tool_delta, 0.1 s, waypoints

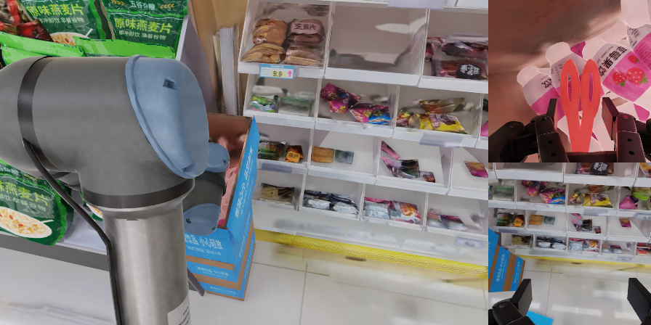R 371 324 253, 4 87 49, 99 1 -11, 88. L -187 905 377, -26 96 -8, 60 23 76, 44. Camera 900, -5 84 54, 100 6 0

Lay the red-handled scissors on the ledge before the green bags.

L500500505502500499500
